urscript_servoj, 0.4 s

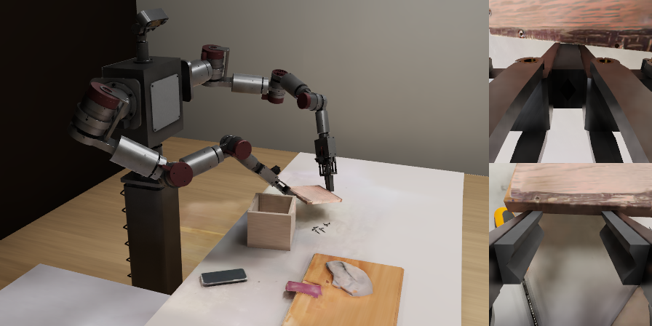R joints 150 -107 -121 -47 19 56 3, 453 143 102, 48 55 -69, 76 -65 1, 45. L joints 11 50 4 -64 -101 49 94, 582 287 88, 24 -39 -89, -73 53 -43, 0. Camera 933 -1681 912, -32 88 -34, 94 34 0
servoj([2.6207, -1.8685, -2.1082, -0.8282, 0.3379, 0.9804, 0.0490]) # right
rq_move(117) # right
servoj([0.1914, 0.8787, 0.0612, -1.1086, -1.7707, 0.8525, 1.6353]) # left
rq_move(255) # left

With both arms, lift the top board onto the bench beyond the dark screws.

servoj([2.6556, -1.9053, -2.1151, -0.6785, 0.3528, 0.8709, 0.0380]) # right
rq_move(119) # right
servoj([0.2394, 0.8988, 0.0503, -1.0344, -1.8098, 0.8305, 1.7068]) # left
